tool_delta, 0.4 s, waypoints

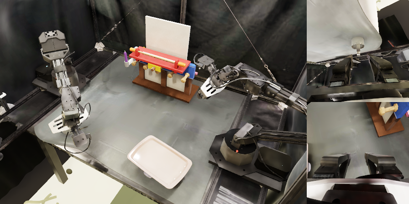R 197 641 746, -39 82 42, 71 -2 70, 29. L -363 760 695, -36 80 48, -79 1 -61, 41. Camera 855, 0 68 74, 100 0 0

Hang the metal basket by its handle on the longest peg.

R500499501500501501501 L496500501500499502501
